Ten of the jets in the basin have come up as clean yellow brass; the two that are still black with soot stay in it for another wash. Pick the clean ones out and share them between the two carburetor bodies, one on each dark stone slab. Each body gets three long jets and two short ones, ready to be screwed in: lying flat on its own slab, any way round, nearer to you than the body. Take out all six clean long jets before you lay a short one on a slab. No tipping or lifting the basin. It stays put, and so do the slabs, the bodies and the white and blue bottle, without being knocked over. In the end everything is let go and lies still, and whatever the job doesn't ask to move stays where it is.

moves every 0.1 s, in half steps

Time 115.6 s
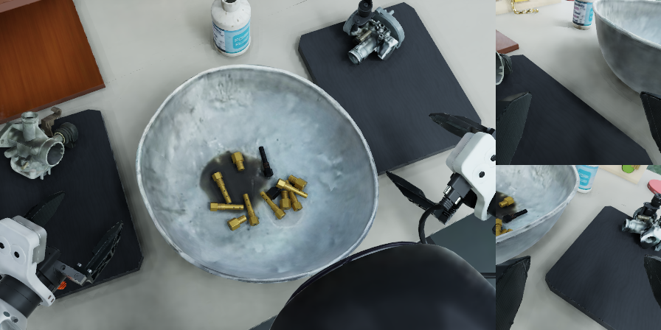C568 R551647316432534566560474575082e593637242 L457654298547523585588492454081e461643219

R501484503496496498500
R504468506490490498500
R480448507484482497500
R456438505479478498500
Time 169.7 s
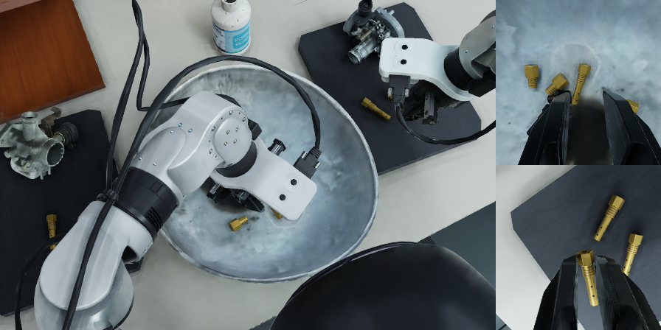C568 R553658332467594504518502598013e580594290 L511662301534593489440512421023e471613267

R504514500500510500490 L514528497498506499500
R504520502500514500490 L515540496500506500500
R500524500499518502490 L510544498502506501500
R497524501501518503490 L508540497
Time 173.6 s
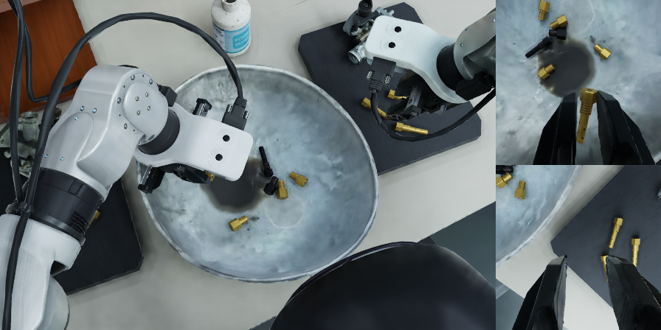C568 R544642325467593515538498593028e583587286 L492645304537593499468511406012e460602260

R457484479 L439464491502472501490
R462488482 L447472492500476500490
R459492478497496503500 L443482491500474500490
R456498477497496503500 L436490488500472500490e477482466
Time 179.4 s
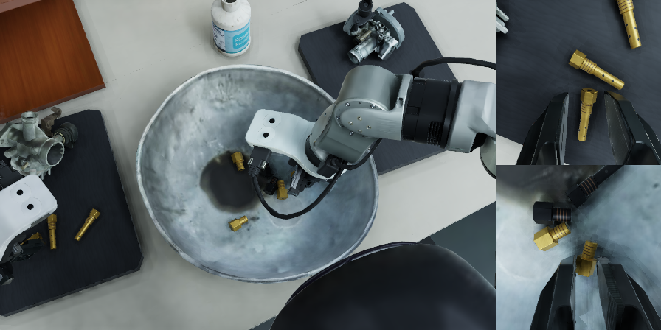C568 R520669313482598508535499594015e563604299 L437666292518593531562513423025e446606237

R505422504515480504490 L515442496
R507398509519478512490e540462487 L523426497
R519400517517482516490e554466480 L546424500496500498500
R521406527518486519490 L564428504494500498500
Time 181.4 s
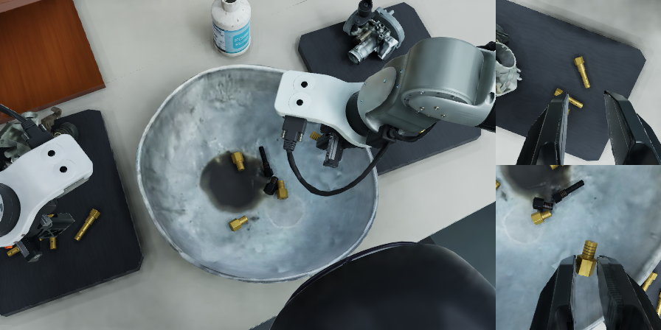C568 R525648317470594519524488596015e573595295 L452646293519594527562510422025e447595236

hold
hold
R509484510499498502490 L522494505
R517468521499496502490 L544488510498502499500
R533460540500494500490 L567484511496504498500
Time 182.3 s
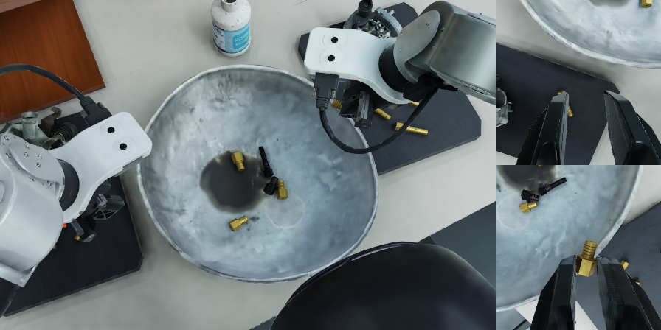C568 R532640325466593514518492598015e577592292 L469642297520595524559507420025e450593244

R563504551501494494490 L562494503
R565514547501492494490 L556506500494500499500
R570524545499492493490 L559520499493502501500
R571528542499492493490 L558524501493502501500
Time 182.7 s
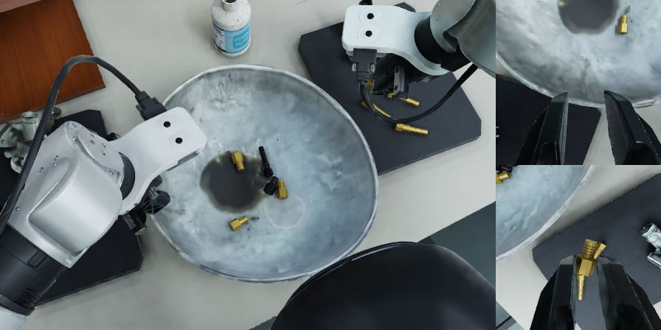C568 R541642333467594511513493599015e579593291 L481643298521596520557505418025e454593251

R571532537499492491490 L552534496493500501500
R576536537499492491490 L548544495493500501500
R573534532499494491490 L542546494493500501500
R568536529500494489490 L537544494493500501500
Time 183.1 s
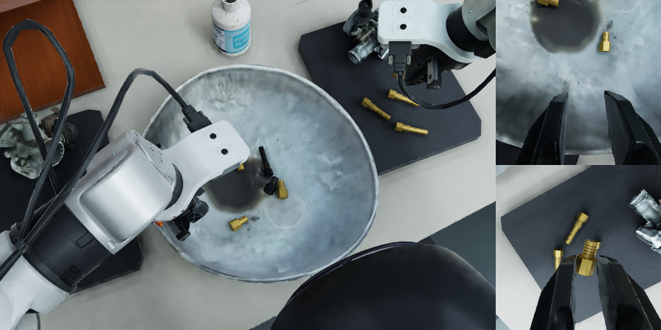C568 R552647339469595509509493599015e579596291 L490650297520597516556502417025e457598257

R559536521500494489490 L531540494
R556536517499494491490 L528536495495500502500
R548528514499496491490 L522528494
R535520509499498493490 L514520497
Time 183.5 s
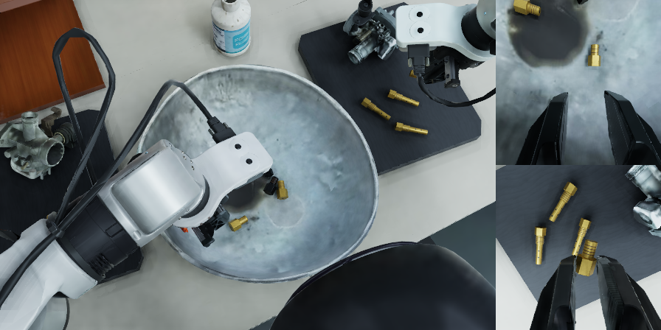C568 R559652342471595509505492600015e578600293 L495656296519597513556500417025e460602261

R532520507499500493490 L511518496
R529522504499500493490 L511516496497500501500
R527524503499500493490 L511514494e508494506
R526520500499500493490 L511514496e507490505
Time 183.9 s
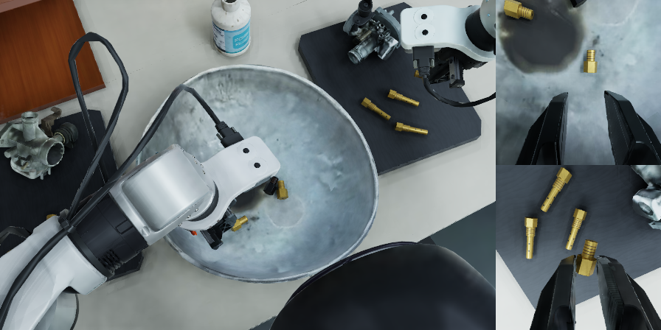C568 R561655344472596509503492600015e577602294 L497658296519597513556500417025e461603262

R526520500499500493490 L509516493
R526520500499500493490 L508516492
R526520500497502492490 L509514493497500501500
R522516499497502492490 L507510494
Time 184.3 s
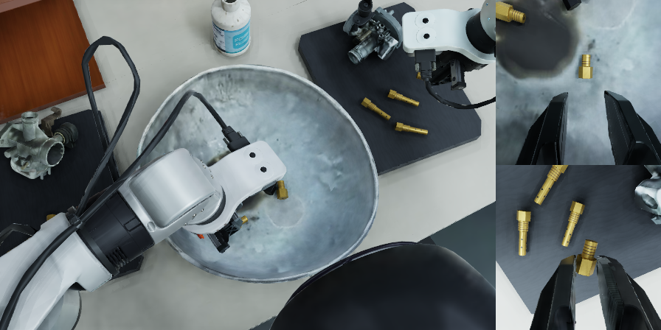C568 R562657345473596509503491600015e576603294 L498660296519597512556500417025e462603262

R520510498499502493490 L504506495
R519508495498502495490 L499504497
R518508495496502494490 L502504496
R518508495496502494490 L500504496
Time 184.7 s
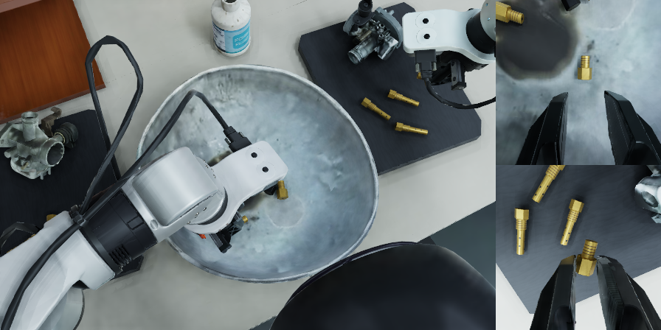C568 R563658345473596509503491600015e576604294 L498661296518598512556500417025e463603263

R518508495498502495490 L500504496
R513506495 L500502496
R508504497 L499502497
R506502501
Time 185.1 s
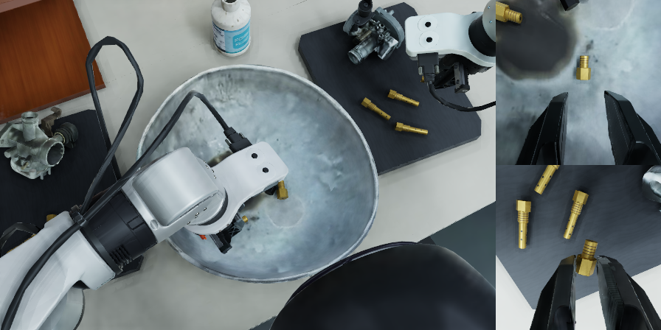C568 R564658344475597508503492600015e576604294 L499661295518598512556499417025e463603263

R504500500
hold
hold
hold
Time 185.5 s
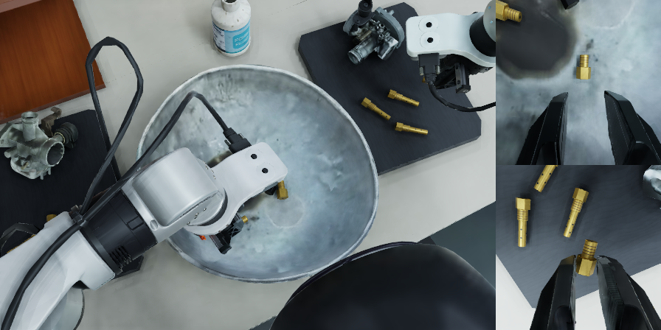C568 R565658344475597508503493600015e576604294 L498661295518598512556499417025e463604263

hold
R503508503 L503514503
R507516505499500497490 L503530508
R507524509500500496490 L506540511
R505526509500500496490 L504540517
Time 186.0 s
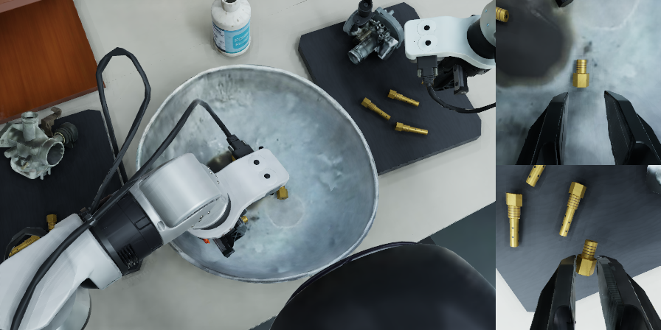C568 R565662345477597508503493600015e574607295 L499666295519598510556498417025e463607263

R505524509501502494490 L504536515
R505520509501502494490 L503532512
R502516505 L502522510
R503516503500502496490 L501516507
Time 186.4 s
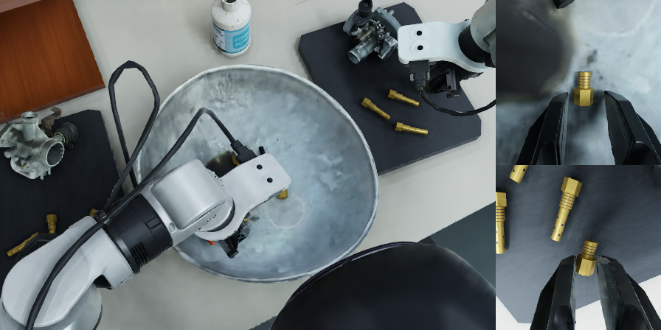C568 R565665346480598508503493600015e571610297 L500672296519598510556498417025e465610264

R501510503 L499508506
R499510502 L499504506
R502504501499500497520 L500502504502502501475
R502504501499498497520 L498502504499502502475
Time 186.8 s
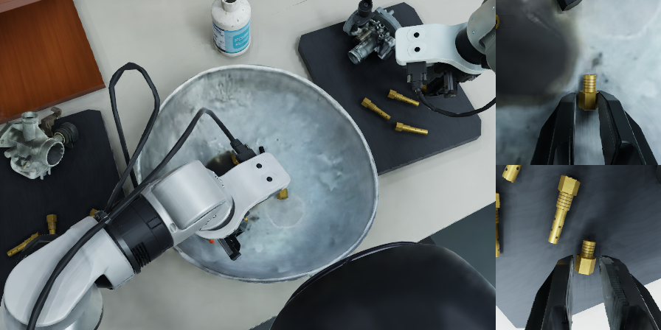C568 R565667346480598508504493600025e569611297 L500672297519598511556499417014e465610264

R502502501499498497515 L502502501499502502487
L500502500499502502488
Re507496499 L500502500502500501488
Re507494499
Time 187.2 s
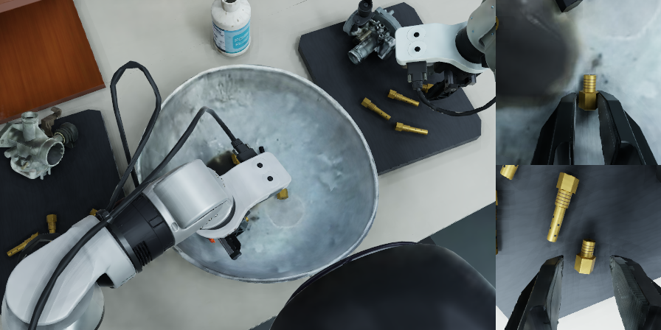C568 R566667346481598508503493600033e568612297 L500672297519598511556499417014e465610264

Re507494499
R499484497501498507500e522482494 L497476503501498498490
R498468495502498512500e536472492 L492450508502494496490
R484446487500494524500 L484414506504490491490
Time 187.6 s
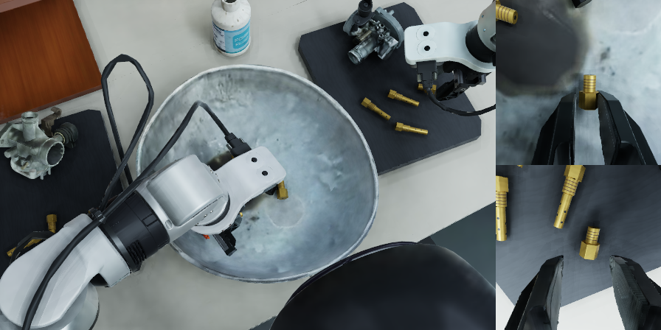C568 R567664345479598507503493600033e572609296 L498668298518598513558500419014e464607263

R463430484503492534500 L479392504506486485490
R443424475502488540500 L468394493509484484490
R427424468501486542500 L467406486509486484490
R431444473501488533500 L481440488507492488490
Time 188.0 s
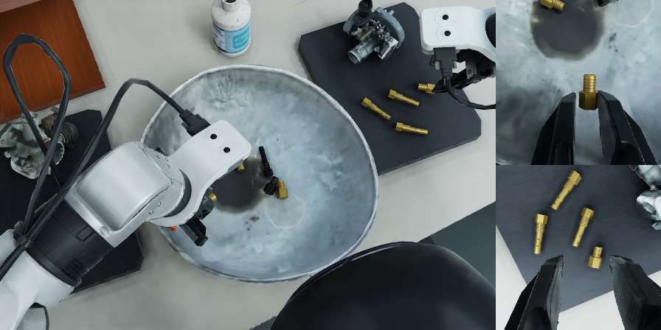C568 R561652341460592506499493600033e580602292 L490652298522595520567500426014e457599257

R445464481500492524500 L500470496503500493490
R459476489500496515500 L512488498
R469478495503498514500 L506490502e502482496
R473478497503498512500 L505490504e502482496
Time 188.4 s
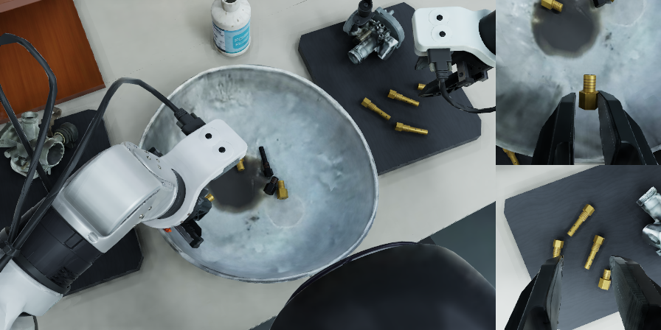C568 R556649338454588504497494600033e582600290 L491649297524595520566499425014e456598256

R475478498503498512500 L506492502
R476480496502498510500
R475478498504498511500
R478480499502498510500
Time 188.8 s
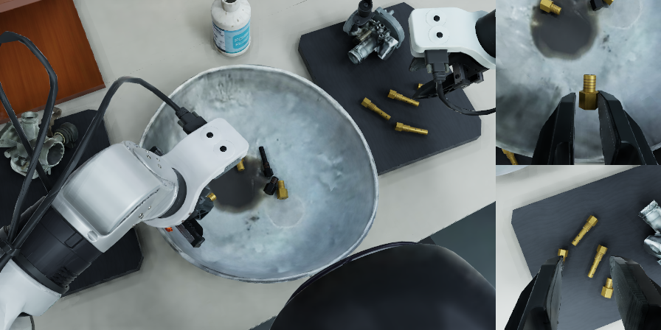C568 R554648337451587503496494600033e583599289 L491649297525595520566499425014e456597256

R484484502503500508500
R488484503504500506500
R489486504504500506500
R491486507504500506500
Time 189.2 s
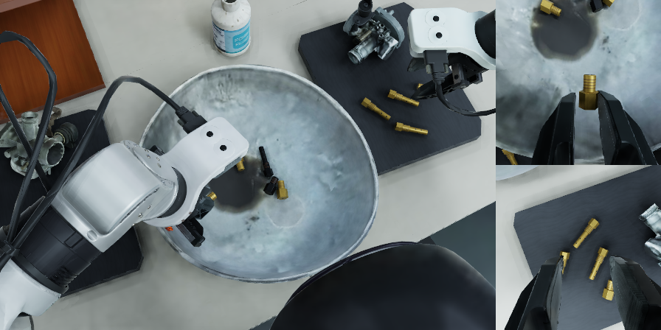C568 R553647336450587503496494600033e583599289 L491649297525595520566499425014e456596255

R491486507504500506500
R491490505
R493494501
R496496500
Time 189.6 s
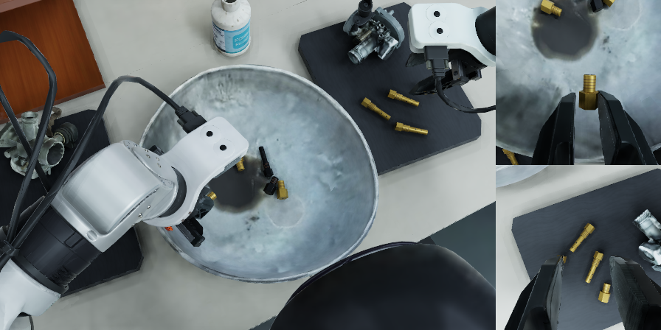C568 R552646337449586504496493600033e583599289 L491649297525595520566499425014e456596255

hold
hold
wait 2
R475490487498500499500 L480484496500492500490
R451480477495500496500 L460466492499484502490
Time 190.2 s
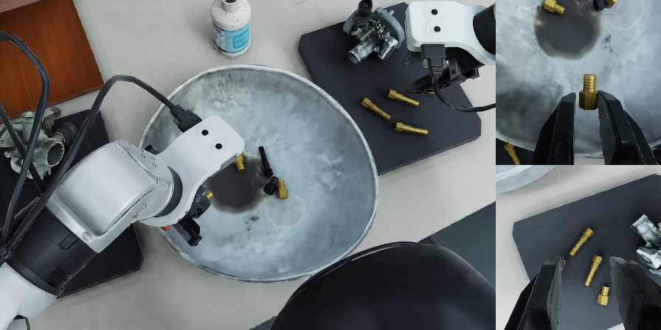C568 R549644336448585505496492600033e583598289 L489647297524595522568499427014e455595254

R435478463494498493500 L444460483497478501490
R435484459492500492500 L442466477497478501490
R438488456494500493500 L442474477497478501490
R438498456495502491500 L443490475495478502490
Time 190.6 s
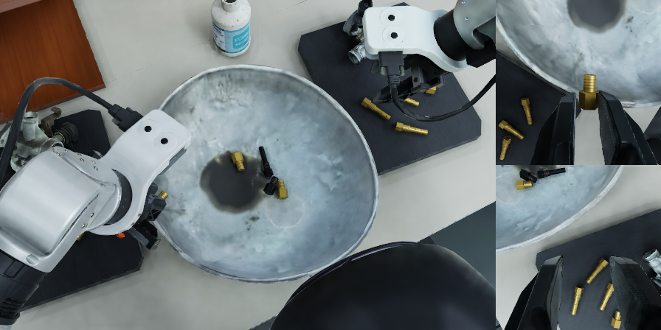C568 R538640330451587502496495600033e582595289 L477641294519595525579500438014e452592247

R434508450495500491500 L441504475495476502490e485488463
R438512452495500491500 L440512477495478502490e487492464
R447526456496500489500 L443530475493478501490
R451542457497500488500 L443544475492480503490
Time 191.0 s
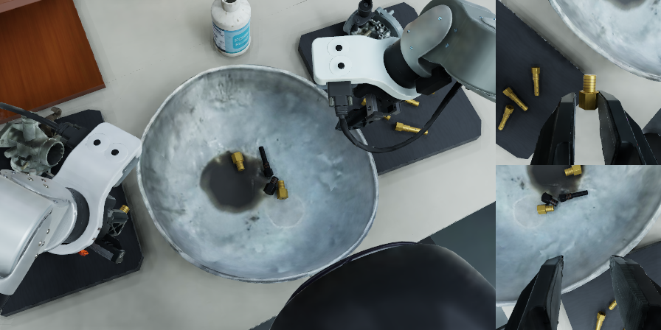C568 R527643322456590500495497600033e578594292 L467643290516596524587498451014e449591241

R456548459497502488500 L441548479493480506490
R465554461496502489500e473530521 L444548483495480507490
R475554467496504489500e477534518 L452546486496482505490
R478546475499502493500 L458540486498484504490
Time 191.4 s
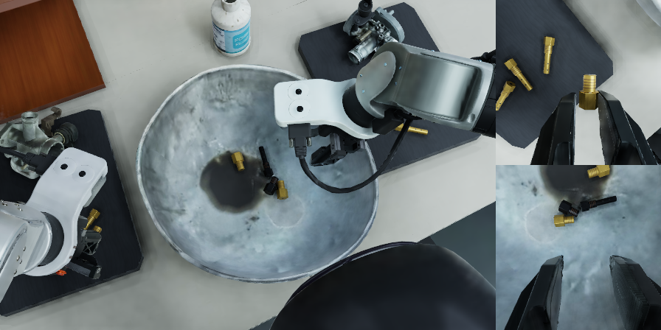C568 R521653315462592498496501600033e574599295 L459651286512597522592498462014e448594237

R479534482502500494500 L465532489498488504490
R488526486 L475522493498492504490
R490522487500500496500 L480520496498494504490
R490520487 L481522494498494504490
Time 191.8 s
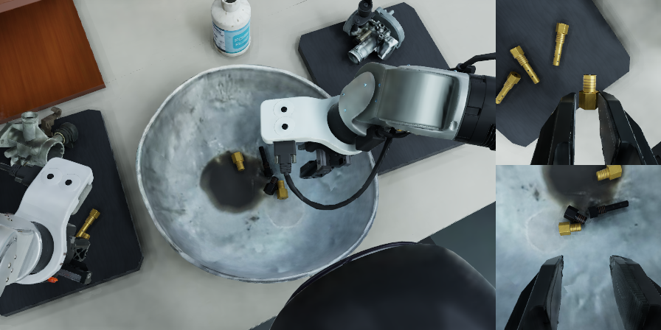C568 R519657312464593498497500600033e571601296 L455655285510597523594498466014e447596236

R490520487500500496500 L483522493498494504490
R493518491 L485520496498494504490
R493516491 L487518494
R495516491499500497500 L489518495497496501490
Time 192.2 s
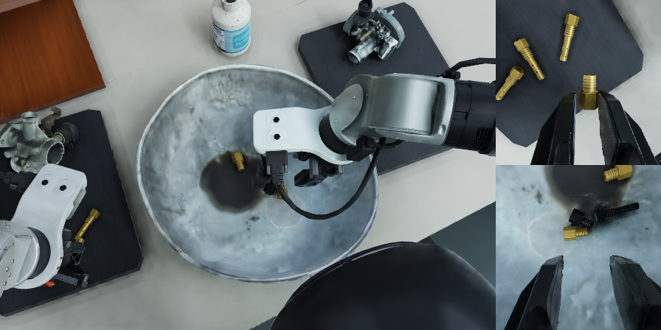C568 R518660311466594499498500600033e569603297 L453657285508597523595499469014e447597235

R493516491 L490518493497496501490
R493514491 L489514495
R496508494 L493510497
R497504497 L494508498
